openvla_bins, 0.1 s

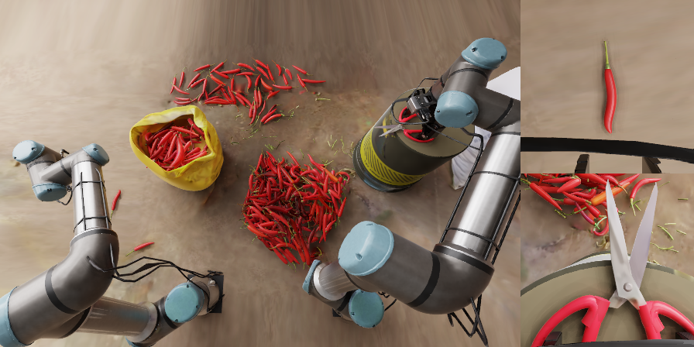R 508 -159 833, 6 33 94, -25 -91 33, 88. L -689 34 1048, 6 33 94, -98 -17 12, 45. Camera 1131, -6 -32 -94

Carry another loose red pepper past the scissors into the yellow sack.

128 128 128 128 128 128 255 128 131 134 128 128 128 133
